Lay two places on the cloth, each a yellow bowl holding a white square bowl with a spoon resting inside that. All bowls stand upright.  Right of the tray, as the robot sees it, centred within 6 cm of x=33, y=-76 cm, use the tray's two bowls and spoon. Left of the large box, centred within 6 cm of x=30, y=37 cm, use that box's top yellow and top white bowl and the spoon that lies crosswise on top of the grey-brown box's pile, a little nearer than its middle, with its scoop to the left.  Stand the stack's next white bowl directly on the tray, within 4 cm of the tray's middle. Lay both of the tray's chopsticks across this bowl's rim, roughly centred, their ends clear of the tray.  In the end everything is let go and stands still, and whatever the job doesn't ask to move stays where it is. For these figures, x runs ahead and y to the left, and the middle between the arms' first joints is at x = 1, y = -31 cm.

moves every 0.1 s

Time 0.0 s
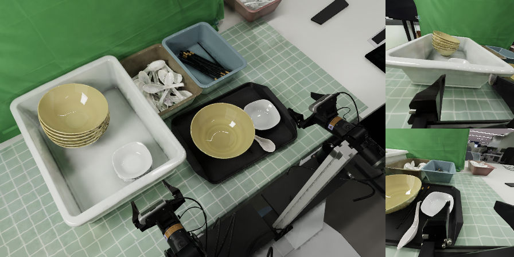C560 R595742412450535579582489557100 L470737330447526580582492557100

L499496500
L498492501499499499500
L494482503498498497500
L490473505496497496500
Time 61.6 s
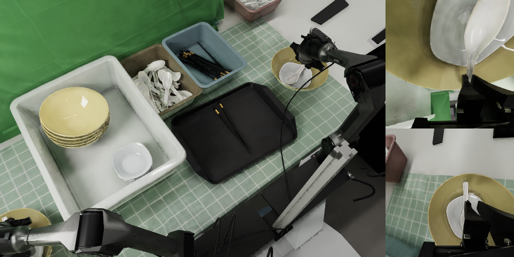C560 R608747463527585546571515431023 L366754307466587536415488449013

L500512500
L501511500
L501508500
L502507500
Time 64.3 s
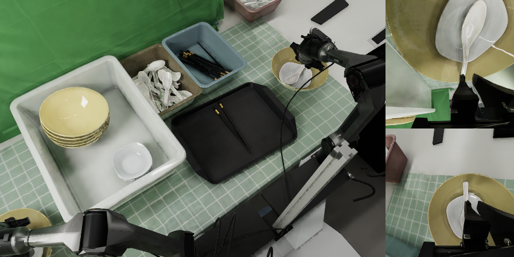C560 R608747463527585546571515431023 L368747306467587536415489449024

L500487497
L500488497
L500489497
L500490498
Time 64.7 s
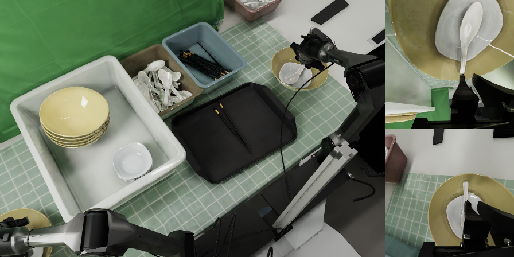C560 R608747463527585546571515431023 L368745305466587536415488448024

L500494499
L500498500
hold
hold
hold
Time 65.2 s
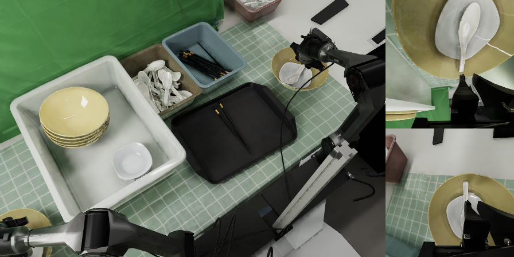C560 R608747463527585546571515431023 L368744305466587536415488448024

L502499501500502501540
L504497503499504502540
L510492506498509503536
L516490510497514504516
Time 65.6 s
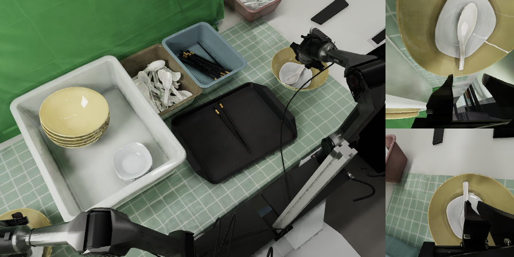C560 R608747463527585546571515431023 L369742305465587536414485451069

L522487515496519505505
L525486518495522506500
L527484521495524507500
L527484522495524507500
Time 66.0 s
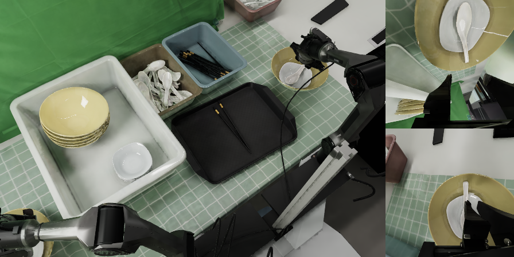C560 R608747463527585546571515431023 L376735309466586538407475473074

L527484521495524508500
L527485521496524508500
L527485521496524508500
L526485520496524509500
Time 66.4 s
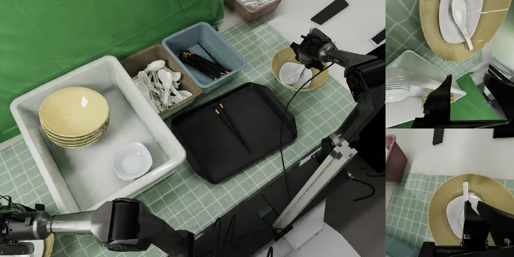C560 R608747463527585546571515431023 L385728315467585541406465499074

L526486520495524509500
L526487520495524509500
L526490521495524509500
L526492520496524510500
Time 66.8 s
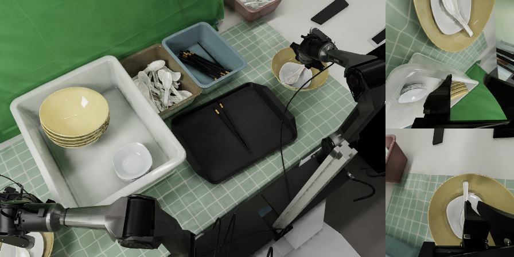C560 R608747463527585546571515431023 L393722320469584544414456525074

R497499498500498500536 L526495520496524509500
R494499496499497500536 L526496520496524509500
R487498489498494501521 L525498520496524509500
R480497484496491501500 L525500519496524508500
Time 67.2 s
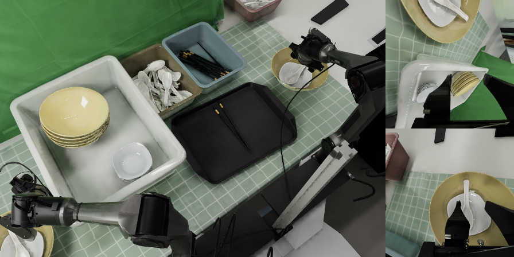C560 R606746462524585547573516434059 L401720325472583547428449547074

R474496478495488501500 L525503519496524507500
R470495474494485500500 L525506519496525507500
R468495472493484500500 L525508519496525507500
R468495472492483500500 L525510518496525507500
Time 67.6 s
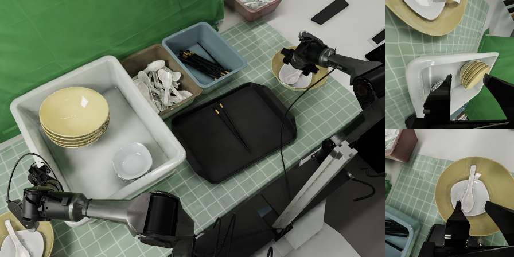C560 R598744454517587546581514444059 L408720329476584549445447564074

R468495471492483500500 L525511518497525506500
R467495471493482500500 L525511518497525506500
R467497472493482499500 L525511518497525506500
R467498473494482499500 L525511518497526506500
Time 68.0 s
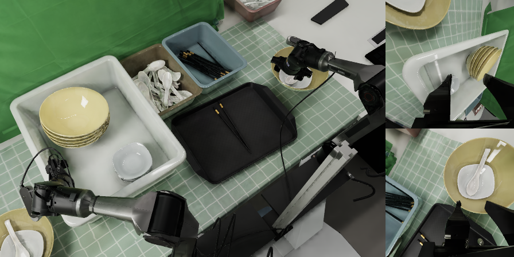C560 R586742443507591540592509462059 L417723334484585551471447580074

R467502473494482499500 L525512518498526506500
R467503474494481499500 L525512518498525506500
R467506474494481499500 L525512517498525506500
R467509474494481499500 L524512517499525507500
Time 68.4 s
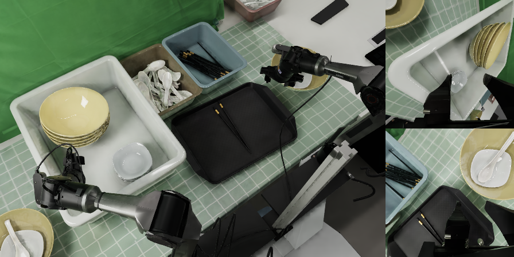C560 R576743434500594535598507481059 L424726339492586551498448586074

R466511474494481498500 L524512517499525507500
R467513474493481498500 L524512517499525507500
R467514474493481497500 L523511517500525507500
R466512474493481497500 L523511516500525507500
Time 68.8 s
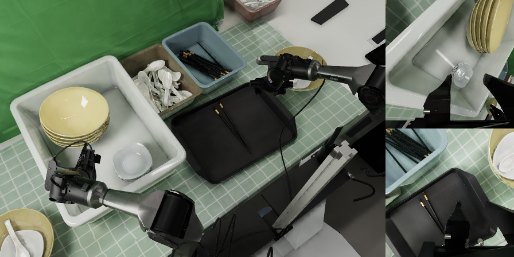C560 R566747425496596528600504502059 L432730343500586551525451583074

R465511475494481497500 L522511516501524508500
R465511475494481497500 L523511516501524508500
R465512474495482497500 L521514516501523508500
R465512474495482497500 L520518516501522508500
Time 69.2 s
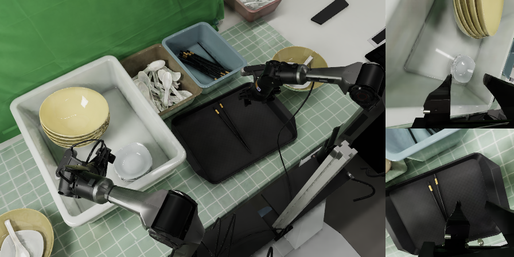C560 R555750416494598521597501522059 L439733346506587550550454574074

R467511475495484497500 L517523514501519507500
R472510479495486497500 L514525512501516506500
R477508482496488497500 L511524510501513504500
R485505489497492498500 L507518507501508502500
